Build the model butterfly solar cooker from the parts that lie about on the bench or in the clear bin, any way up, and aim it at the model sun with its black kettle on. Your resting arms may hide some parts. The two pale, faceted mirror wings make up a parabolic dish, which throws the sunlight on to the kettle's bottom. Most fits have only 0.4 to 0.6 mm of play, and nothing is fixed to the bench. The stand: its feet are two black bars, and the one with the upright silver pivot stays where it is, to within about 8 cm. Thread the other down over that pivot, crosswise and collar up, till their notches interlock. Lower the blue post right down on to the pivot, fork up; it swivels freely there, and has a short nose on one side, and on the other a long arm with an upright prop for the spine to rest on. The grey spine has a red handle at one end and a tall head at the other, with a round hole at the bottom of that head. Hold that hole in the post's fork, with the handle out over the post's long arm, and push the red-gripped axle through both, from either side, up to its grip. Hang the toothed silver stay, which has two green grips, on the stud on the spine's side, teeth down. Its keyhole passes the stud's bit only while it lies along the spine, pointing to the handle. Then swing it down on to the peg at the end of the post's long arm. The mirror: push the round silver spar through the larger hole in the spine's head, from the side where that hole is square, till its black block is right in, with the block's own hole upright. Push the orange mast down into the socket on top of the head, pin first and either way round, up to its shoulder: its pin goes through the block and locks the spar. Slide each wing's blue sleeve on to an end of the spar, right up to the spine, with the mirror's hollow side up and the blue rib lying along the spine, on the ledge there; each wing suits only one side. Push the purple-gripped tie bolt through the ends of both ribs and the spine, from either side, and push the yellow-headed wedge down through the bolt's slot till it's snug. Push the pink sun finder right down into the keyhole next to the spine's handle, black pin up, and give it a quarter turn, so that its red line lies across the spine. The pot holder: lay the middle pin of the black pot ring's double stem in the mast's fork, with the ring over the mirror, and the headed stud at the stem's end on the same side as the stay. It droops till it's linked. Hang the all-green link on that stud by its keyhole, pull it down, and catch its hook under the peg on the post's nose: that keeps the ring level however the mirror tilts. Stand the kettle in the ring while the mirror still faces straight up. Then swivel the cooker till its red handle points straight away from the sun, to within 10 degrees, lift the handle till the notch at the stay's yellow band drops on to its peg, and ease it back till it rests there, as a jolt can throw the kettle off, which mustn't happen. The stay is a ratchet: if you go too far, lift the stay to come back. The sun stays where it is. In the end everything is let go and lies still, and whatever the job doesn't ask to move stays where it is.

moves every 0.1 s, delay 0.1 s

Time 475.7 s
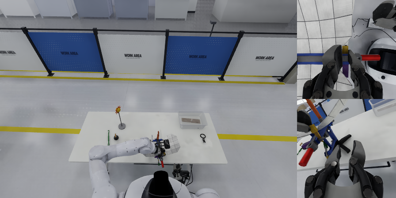C545 R559795354491498600591539510027e622756254 L535784370563577509514501401011e422723340

L500507500
L500507500
L499506500
L498508500
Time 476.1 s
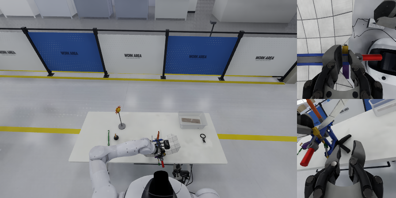C545 R559795354491498600591539510027e622756254 L535786370563577510514501401011e422724339

L498510500
L497511500
L497511499
L496512499
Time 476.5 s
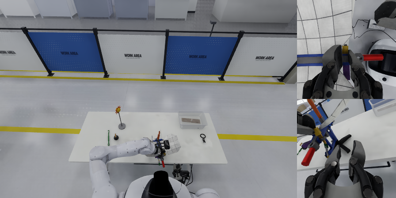C545 R559795354491498600591539510027e622756254 L536787370564576510513502401011e422725339

L500500500500500500490
L500500500
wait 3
L499501500500500500514
L499501500500500500512
